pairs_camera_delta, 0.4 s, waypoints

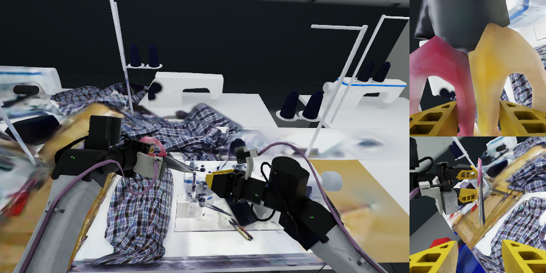R 21 106 535, -89 -22 40, 41 1 91, 37. L -171 62 619, 33 5 94, -24 97 4, 33. Camera 787, 4 -80 -60

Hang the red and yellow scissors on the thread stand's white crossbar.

R: position x=-70 y=-16 z=+34 rotation rx=-2.5 ry=-1.7 rz=+2.8 grip=-1 | L: position x=+0 y=+1 z=+0 rotation rx=-0.4 ry=+0.0 rz=+0.0 grip=-33
